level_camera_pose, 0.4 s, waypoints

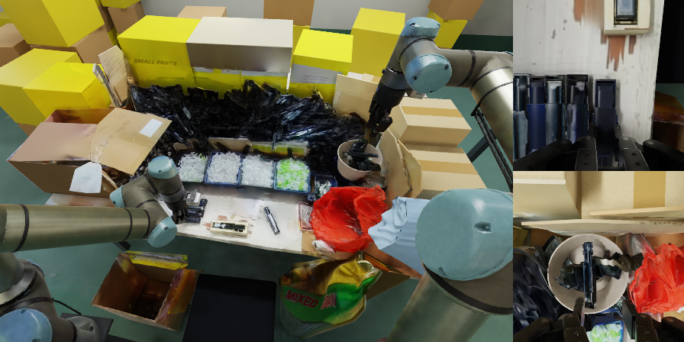R 384 531 622, 0 100 0, -10 0 -99, 44. L -281 847 466, 0 100 0, -10 0 -99, 18. Camera 864, 0 77 64, 100 0 0
R596633406500600500490500401044 L430712367500600500490500401018

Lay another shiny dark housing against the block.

R596633406500600500490500401043 L430712367500600500490500401031
